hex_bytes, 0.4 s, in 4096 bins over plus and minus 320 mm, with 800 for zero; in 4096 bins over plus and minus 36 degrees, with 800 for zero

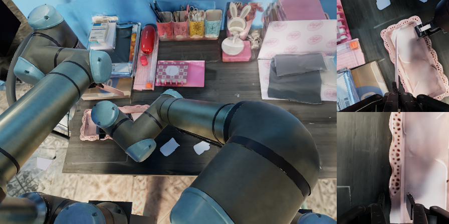R -230 841 324, -1 98 17, -2 -17 98, 39. L -320 673 464, 10 100 0, -38 4 -92, 2. Camera 863, -9 89 45, 99 10 0

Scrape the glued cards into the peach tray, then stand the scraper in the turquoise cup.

8057FD8078008008009B6800800800800800800FEE
